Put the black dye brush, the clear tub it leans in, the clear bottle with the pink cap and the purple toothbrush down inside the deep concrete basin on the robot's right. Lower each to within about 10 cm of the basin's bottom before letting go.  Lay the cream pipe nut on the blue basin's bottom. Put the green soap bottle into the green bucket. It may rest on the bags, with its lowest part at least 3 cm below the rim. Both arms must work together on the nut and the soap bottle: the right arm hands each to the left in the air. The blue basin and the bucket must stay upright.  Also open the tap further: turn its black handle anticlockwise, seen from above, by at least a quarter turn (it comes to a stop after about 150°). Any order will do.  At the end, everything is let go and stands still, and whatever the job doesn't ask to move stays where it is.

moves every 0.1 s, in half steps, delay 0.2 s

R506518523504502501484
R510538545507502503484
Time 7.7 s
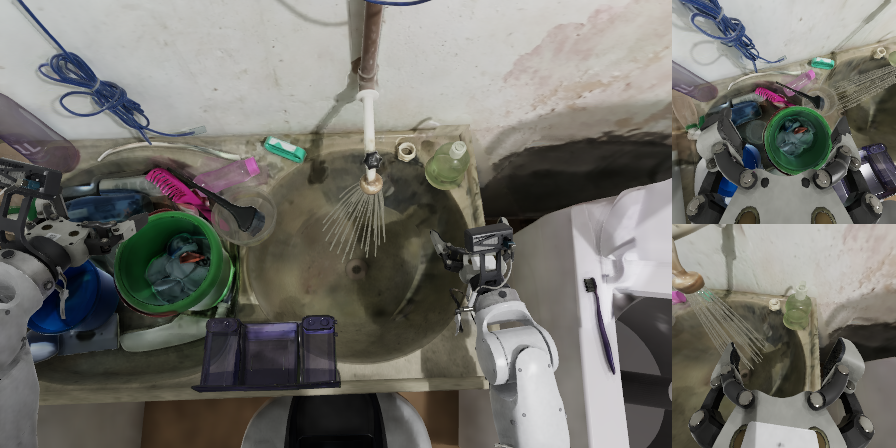C573 R557677306485528595599498516121e575669168 L411645303518559579597500478121e392654191

R506532531502502502490
R508530533504502501500
R509538547509502502500
R512548551507502503500
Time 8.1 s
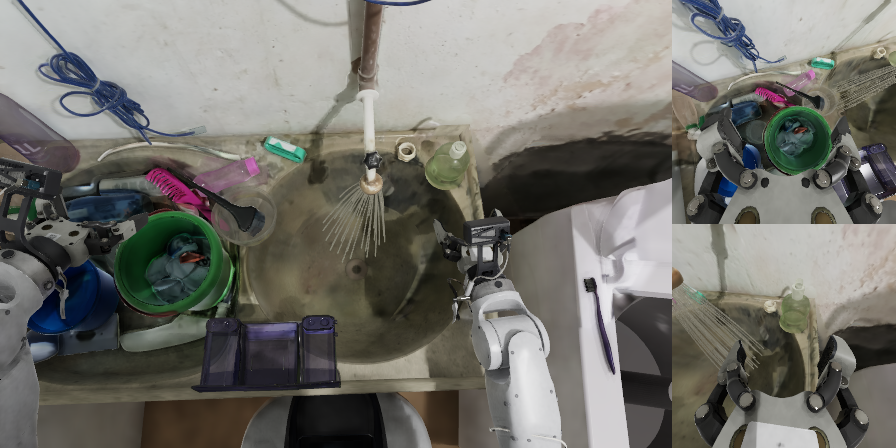C573 R559682312486524596599498515106e574671172 L411645303518559579597500478121e392654191

R507532535
R506526529502502502500
R506524529504502501500
R503526526
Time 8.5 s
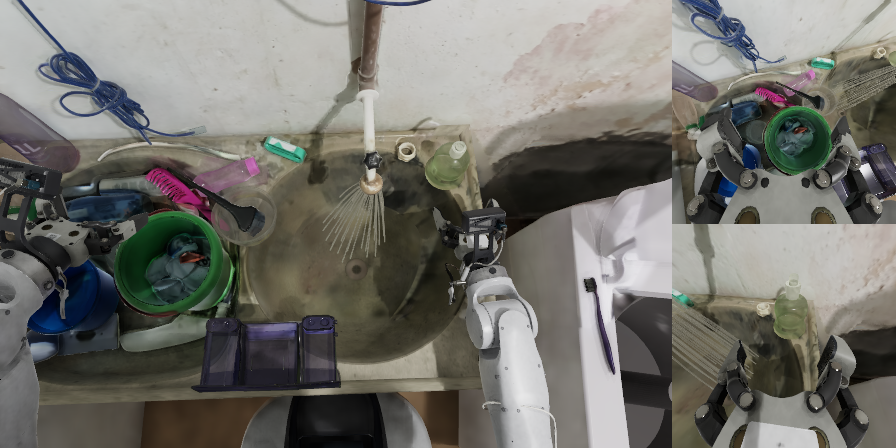C573 R561689320487520597599499513106e573672179 L411645303518559579597500478121e392654191

R502520522502500502500
R501514518
R503514514502502502500
R500510512
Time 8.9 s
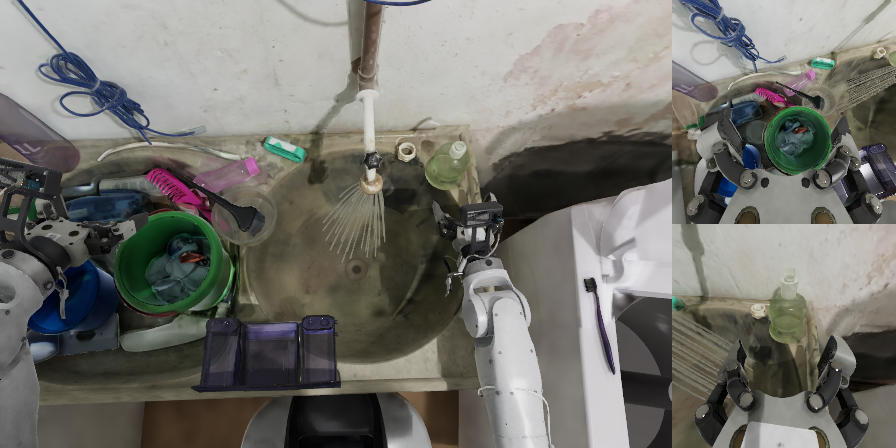C573 R563693326488517598599500512106e572673185 L411645303518559579597500478121e392654191

R500512512
R500510512502500500500
R500510512
R497508507
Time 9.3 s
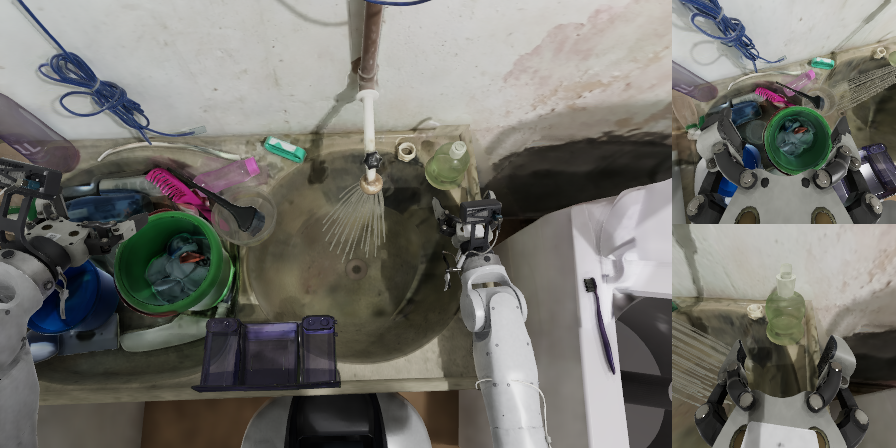C573 R564695328489515598599500511106e572673187 L411645303518559579597500478121e392654191

R498502502
hold
hold
hold
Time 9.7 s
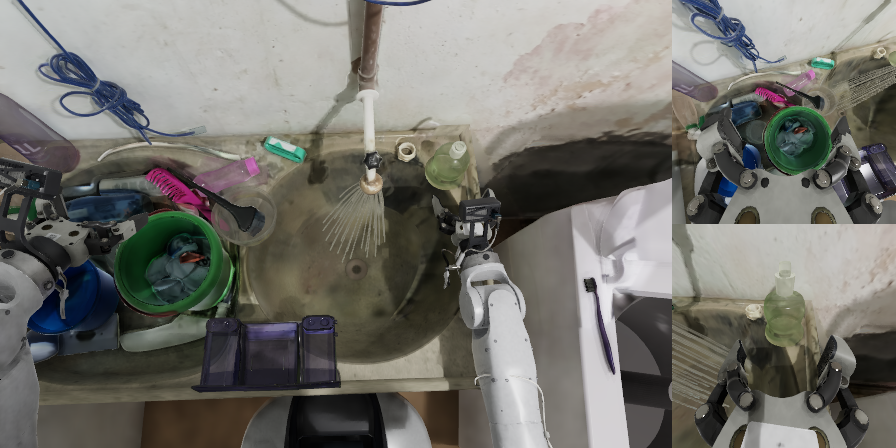C573 R564696329489515598599500511106e572673190 L411645303518559579597500478121e392654191

R494504523
R492508546
R491506563
R492506567
R493504558
R493502548
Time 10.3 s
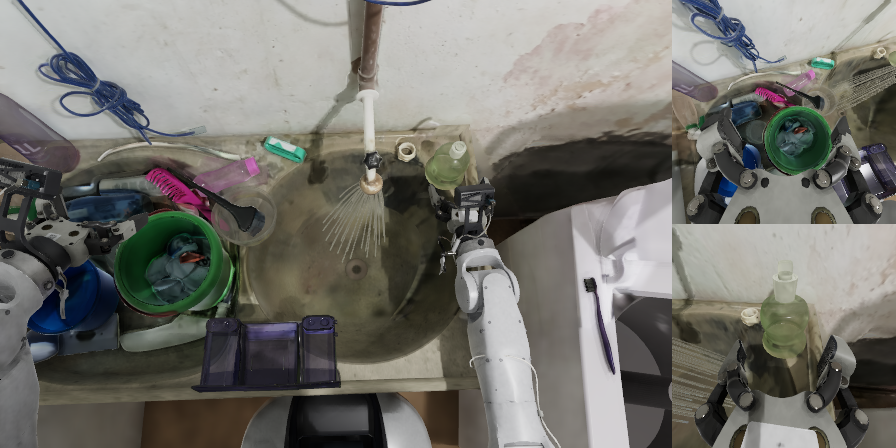C573 R563698338489515598599500511106e570673198 L411645303518559579597500478121e392654191

R494504544
R494504542
R495502525500500502460
R498498509500500502460
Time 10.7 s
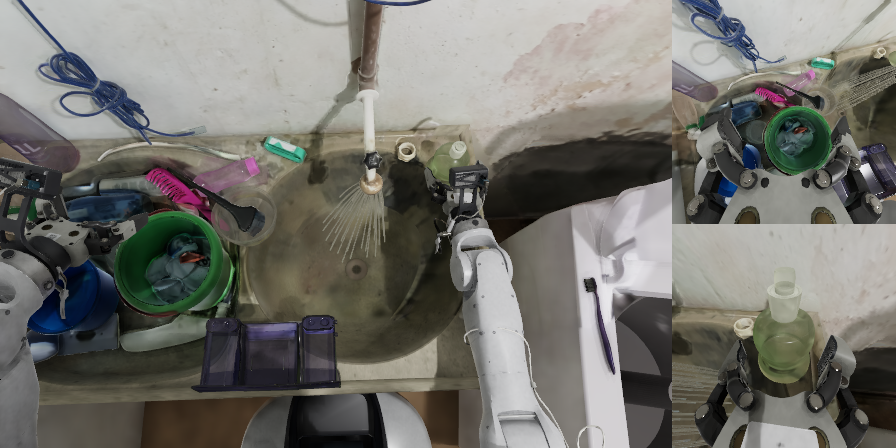C573 R562700348489515598599500511106e569672208 L411645303518559579597500478121e392654191

R498500500500500500460
R500500500500500500460
R500500500500500500460
R500500500500500500460
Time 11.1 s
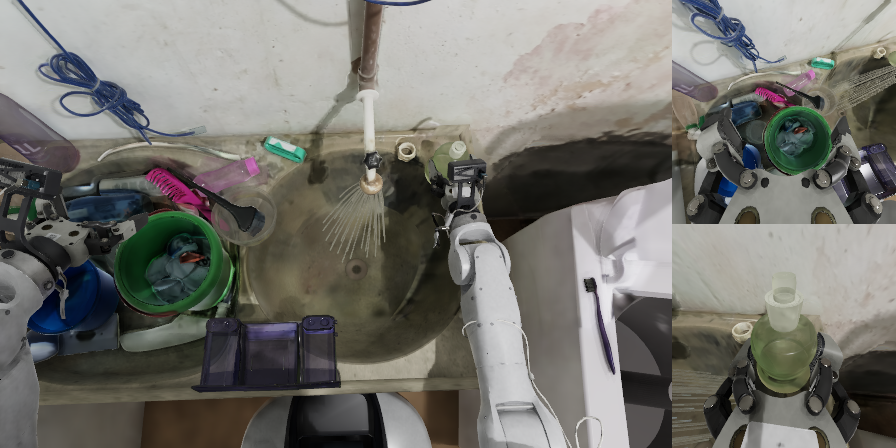C573 R561699350489515598599500511079e568671211 L411645303518559579597500478121e392654191

R499488496
R499474492
R500456490
R504448487
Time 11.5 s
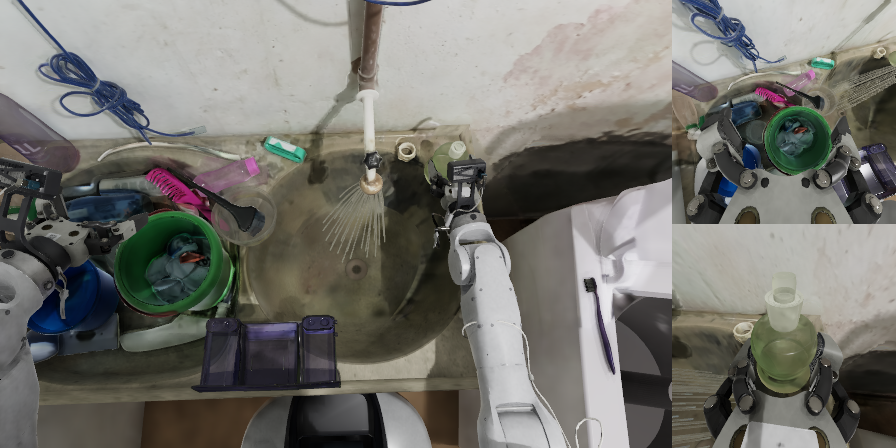C573 R561698350488515598599500512079e568671210 L411645303518559579597500478121e392654191

R505444485
R505446485
R504466491
R504486497
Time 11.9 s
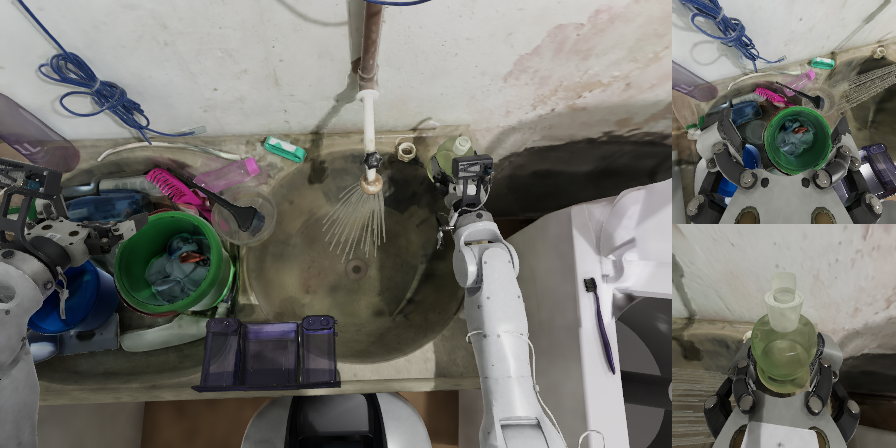C573 R560689347488515598599501512079e569672206 L411645303518559579597500478121e392654191

R504500499
R504498499
R504498499
R504498501
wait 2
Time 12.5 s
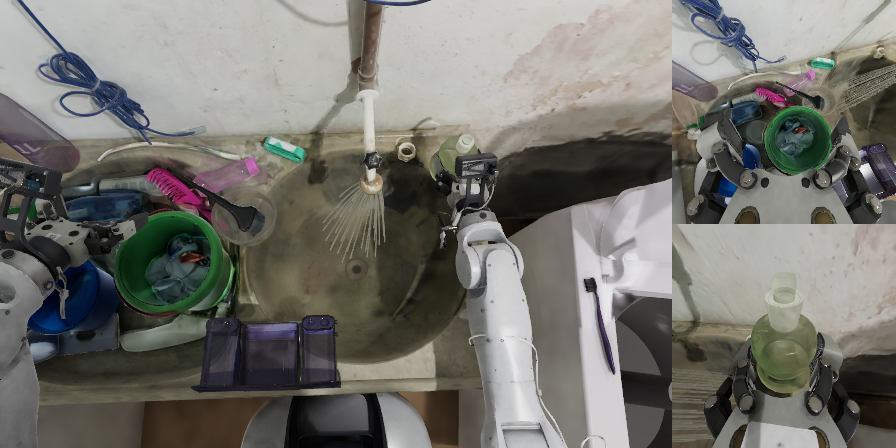C573 R561686346488515598599500512079e569672205 L411645303518559579597500478121e392654191

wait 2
R481494477500490500490 L529502494502510500460
R463490456500480500490 L557502489504522497460
R457488445500476500490 L572506484503526495460e481484483
R454490441500476500490 L570506485504526497470e474478482
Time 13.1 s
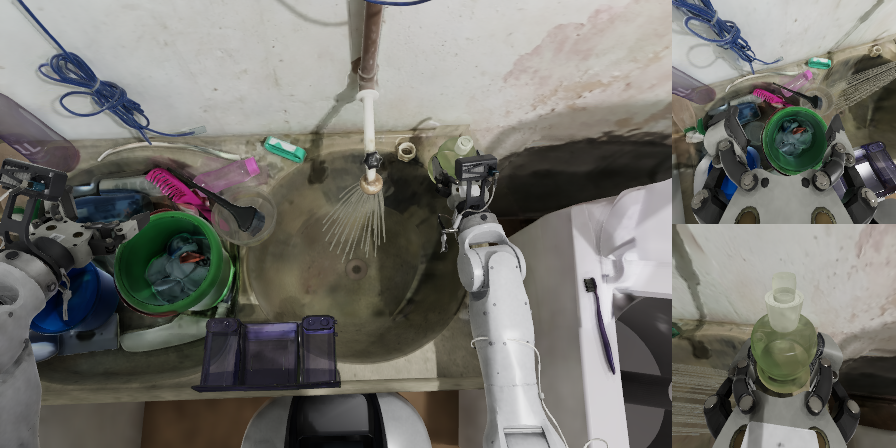C573 R558685344484514598599501516079e571672202 L414644303523558579596500473099e392654190

R455488443500476498490 L568510483502526500483
R453490444500476498490 L570506485502526498493
R451486444502476500490 L572504484504526497500
R451490444500476500490 L571502487504524497500e493492503
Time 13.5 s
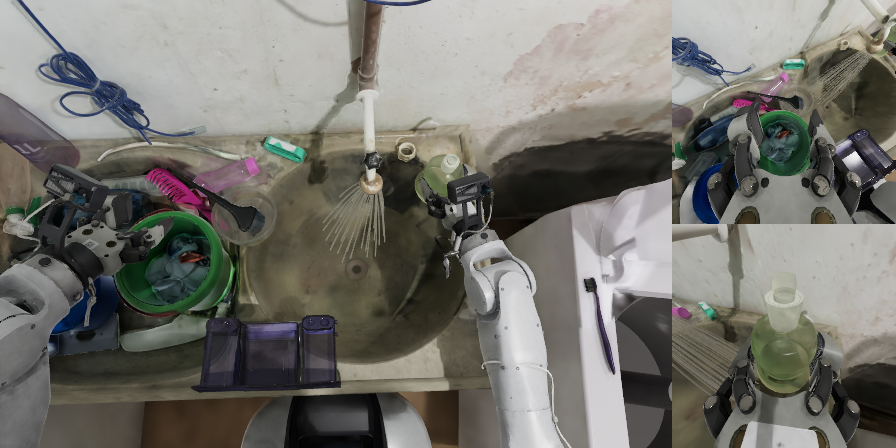C573 R549682332467514593594501533079e575673194 L429645299539555574589498455061e389652188

R449490446500476498490 L573504486503526495500e491492508
R447488447500476498490 L572504484504528497500
R448488449500476500490 L568504485504524497500
R448488449500476500490 L571502487504524497500
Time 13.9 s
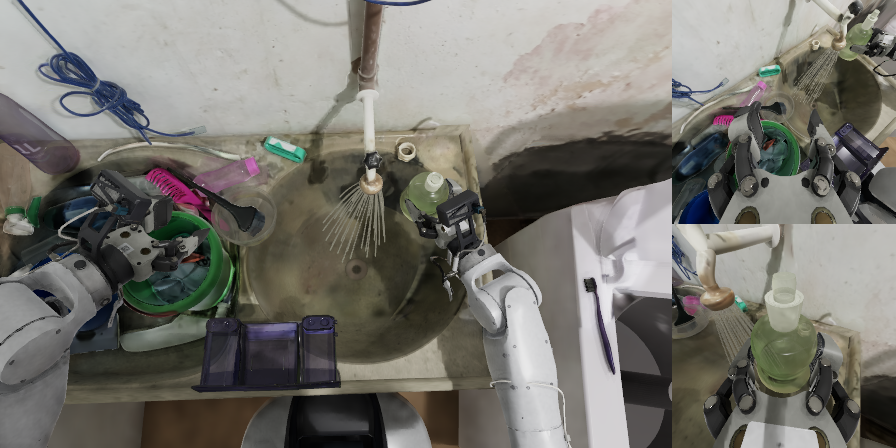C573 R540679323453514587588500547079e579672188 L442646297552552568580498440060e389651189

R446488449500474500490 L573504486504526497500
R446486451500474500490 L571504487503526495500
R446486453500476498490 L570504485503526495500
R442486452500476500490 L572502484504526497500
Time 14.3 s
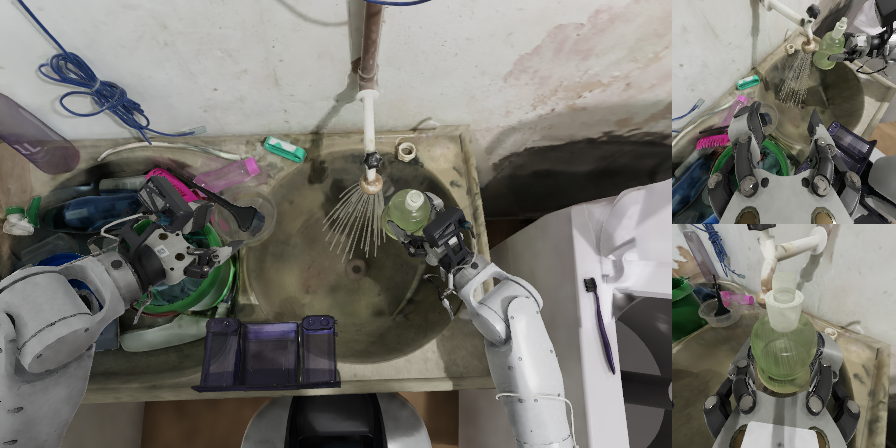C573 R528676311436514576577500564079e582670185 L458647293566549557566498425060e390652194

R443486454500476500490 L571502487504526497500
R441488456500476500490 L571502487503526495500
R439484456500476500490 L571502487503526495500
R444484462500478500490 L565502488504524497500
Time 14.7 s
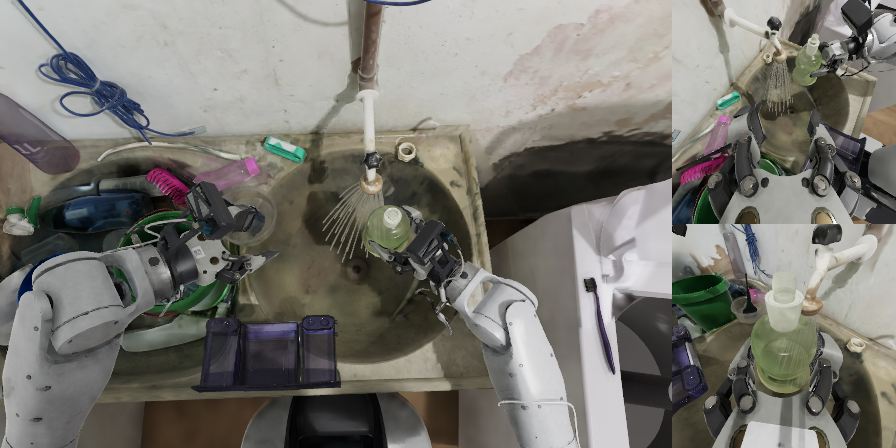C573 R519674303426514566566500575079e584670184 L471648290575547546553499415060e393654199

R463488476502484500490 L541500492502514498500
R468492482500488500490 L533500494502512498500
R468492482500488500490 L535502493502512498500
R468490482500488500490e513496514 L533500494502512498500
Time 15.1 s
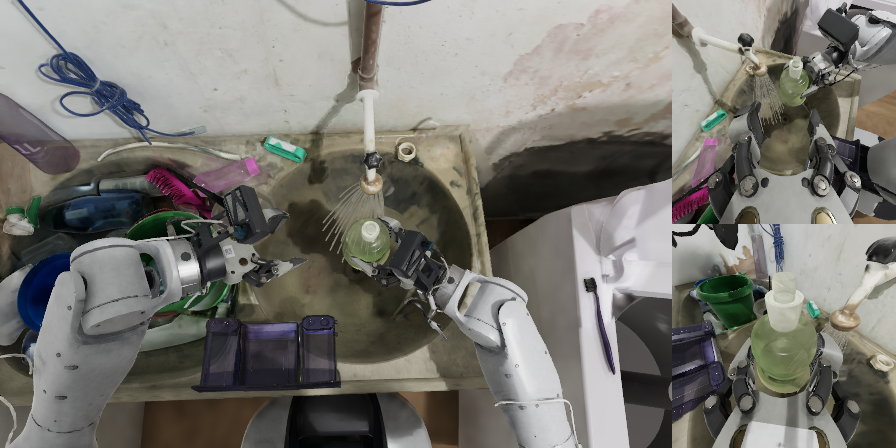C573 R508671295417515553554500584079e585669186 L484648287583544534538500407060e397655206

R475492486500490500490e517494515 L528500495502510500500
R479496488502492500490 L522500496500508500500
R484496489502494500490 L518502497500506500500
R486496490500494500490 L514502497502504498500
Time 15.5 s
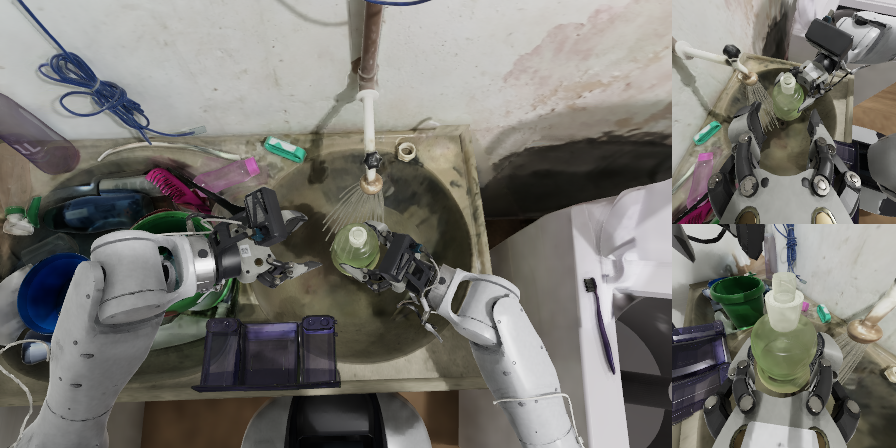C573 R503670292413515547548500588079e587669189 L490648286586543528531501405060e399656209

R486496492 L514500497502504498500
R486496492500496500490 L512502498500506500500
R486496490500494500490e514494512 L512500498
R486494492e517492513 L510500498500504500500
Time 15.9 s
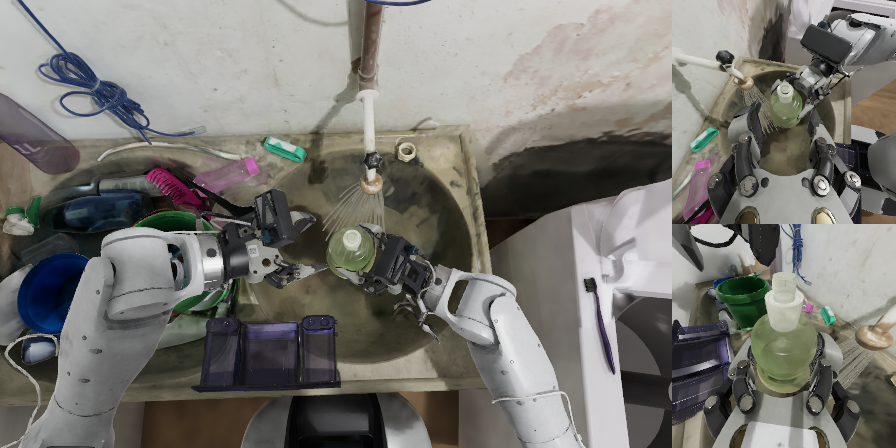C573 R501669291412515545545500589079e587669190 L492648286587542526528501404060e401656210

R493498495 L508502499
R495498497
R498498498
R498498498
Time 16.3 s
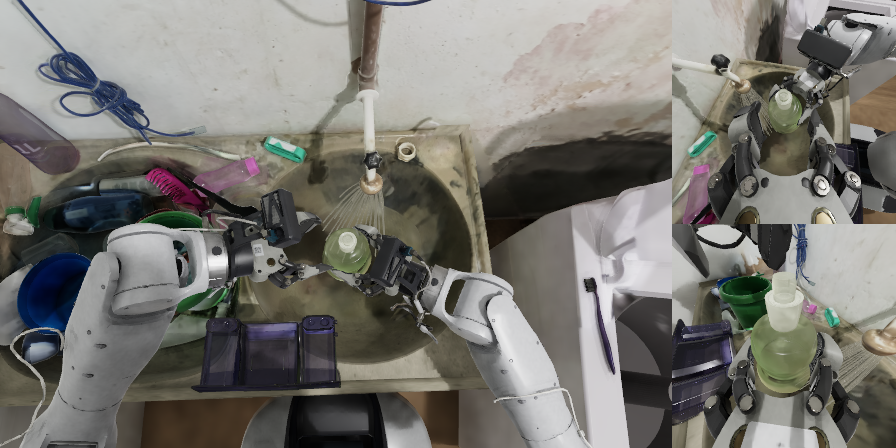C573 R499669290411515543543500590079e589668191 L494648285588542523525501403060e402656212

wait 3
L516508507
L531516515
L526512507
L521508506
L522510508
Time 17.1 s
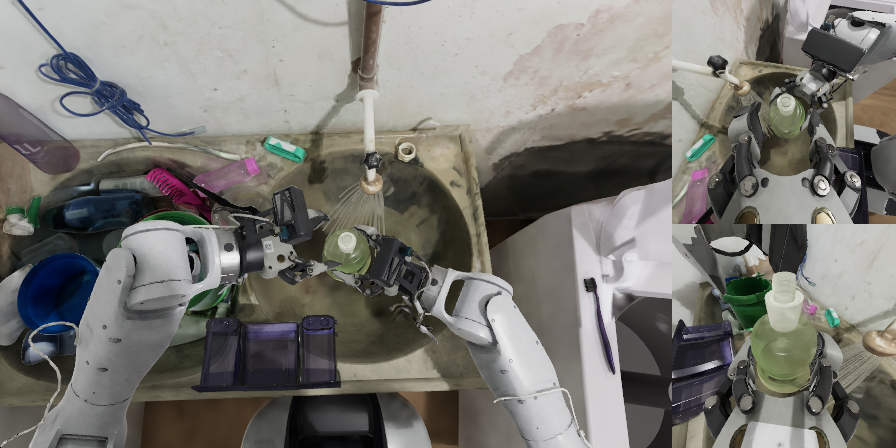C573 R499669290411515543543500590079e589668191 L497650287587542523525502403060e404657213

L523510506
L519508505
L515506503e499496506
L513504502e497496507
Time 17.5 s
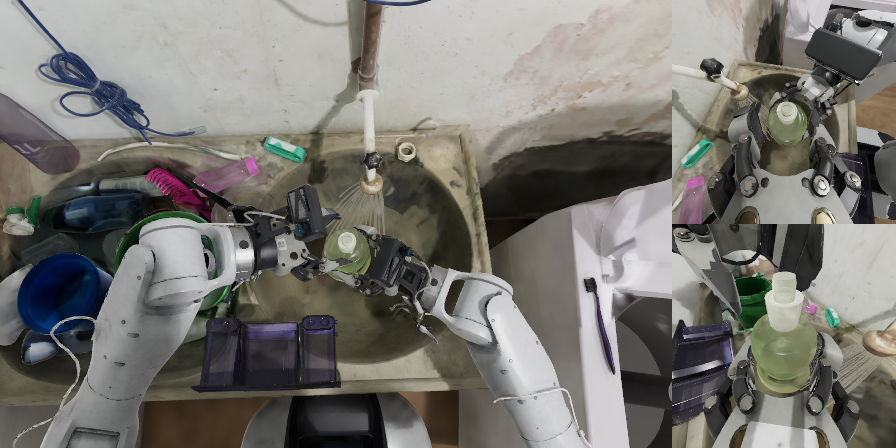C573 R499669290411515543543500590079e589668191 L502653288588542523525502403060e408658215

L509506502
L509504504
L511504504
L511504502
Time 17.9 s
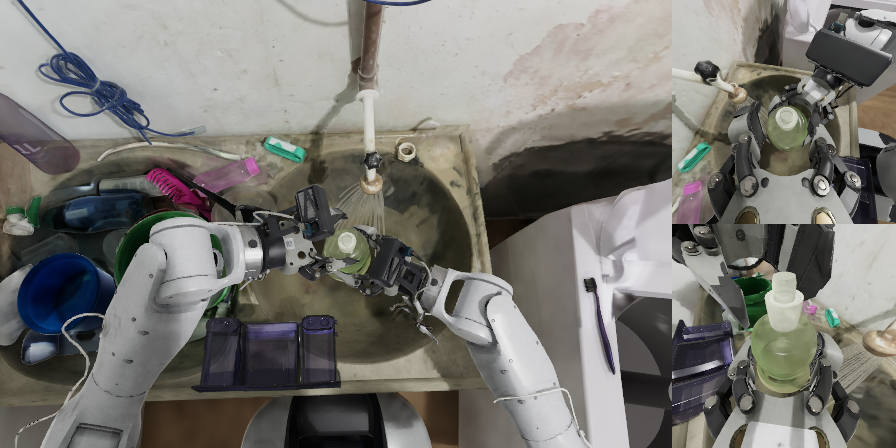C573 R499669290411515543543500590079e589668191 L504654289588542523525502403060e408658216

L506502501500500498460
L502500502500498500460
L500500500500498500460
L498500500500500500469
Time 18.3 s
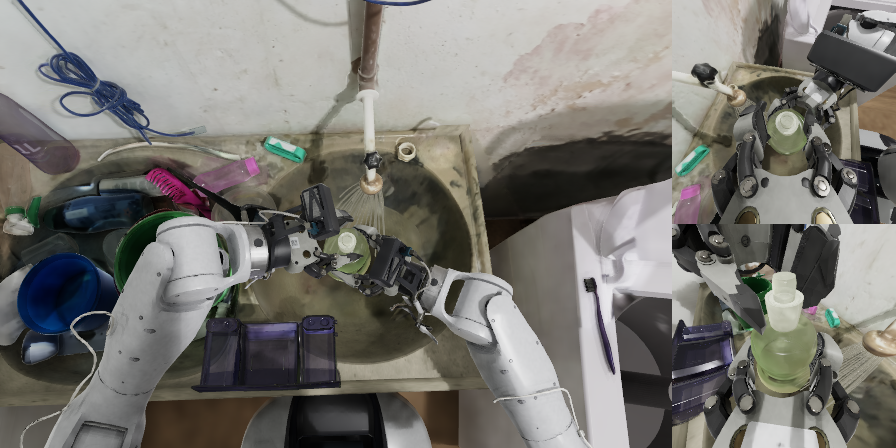C573 R499669290411515543543500590079e589668191 L506655289588542523525502403039e410658216

L498500500500500500470
L498500502500500500470
hold
hold
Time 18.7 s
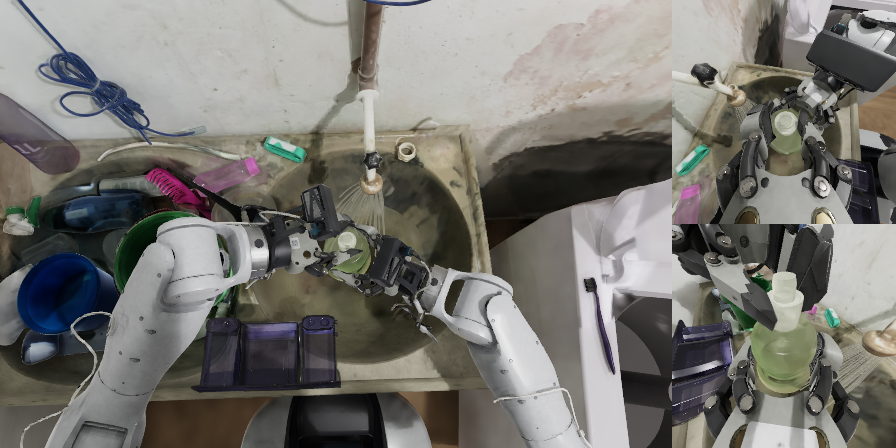C573 R499669290411515543543500590079e589668191 L506655289588542523525502403031e410658216

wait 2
R500500498500500500532
R500500498500500500532
R500500500500500500526
R500504502500500500508
R500502502
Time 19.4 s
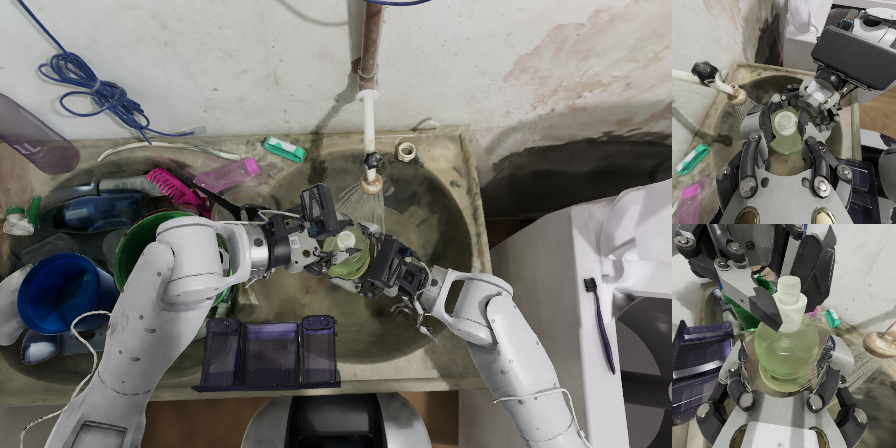C573 R498668289410514542543500590106e589668191 L506655290588542523525502403031e410658216

R503502504
hold
R523498492 L471496499500492500490
R545494479 L441494499500484500490
R554498486498504498460 L427496499500482500490
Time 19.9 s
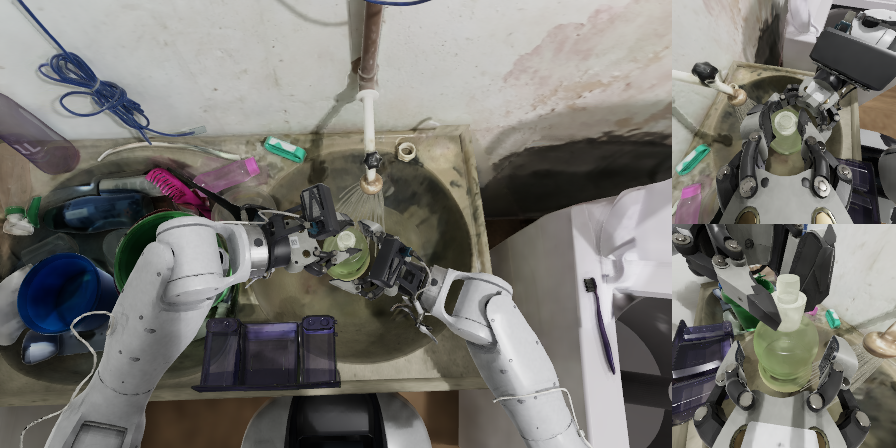C573 R498669290410514542542500591110e589668192 L506655290588542523525502403031e410658216

R554504496495508497460 L428496497498482500490
R553506500495510495468 L427496499498482500490
R532504498497506496487e529480491 L455500498500490500490
R523508514495508497500e519488503 L455500498500490500490
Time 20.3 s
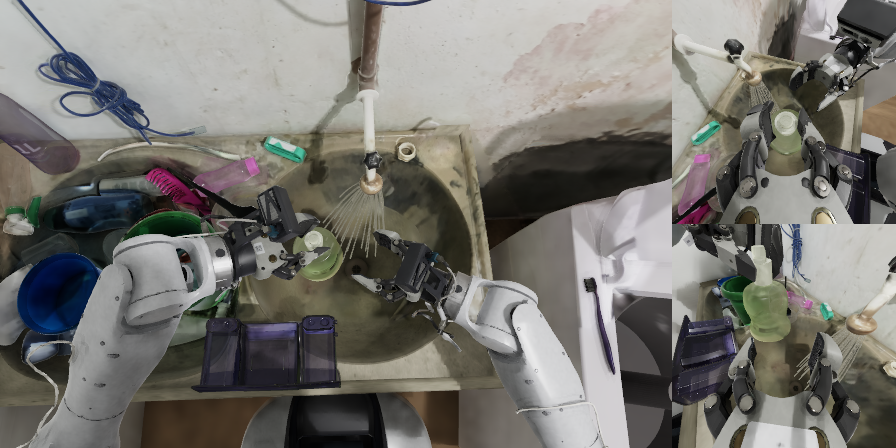C573 R509668288412516545546502589074e595664186 L491653290584542535538501408031e401657207

R521516527493512493500 L441496499500486500490
R527518536493516493500 L425496502500482500490
R517508523495508497500 L455500498500490500490
R513510528495510497500 L455500498498490502490
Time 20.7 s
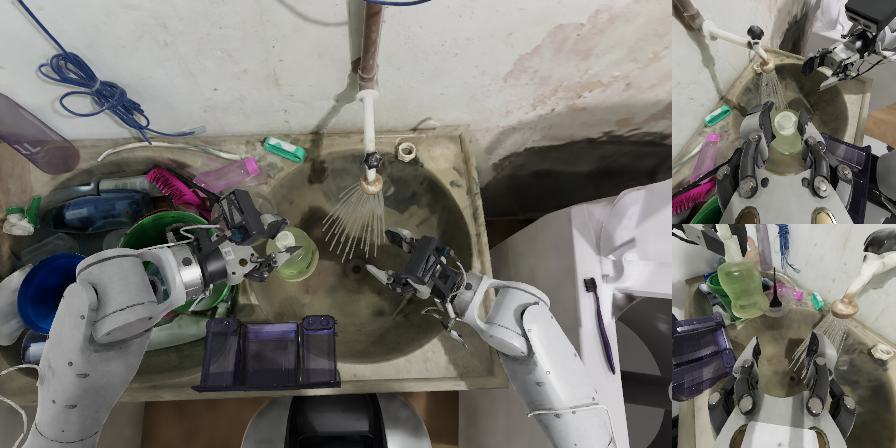C573 R515671291417521551553504585066e598662186 L479652290580542543547501412031e396656200

R518516539493516493500 L440496497498486500490
R516520544491518494500 L427496499500482500490
R509508527495510497500 L455500498500488500490
R509510527495510497500 L455500498500488500490
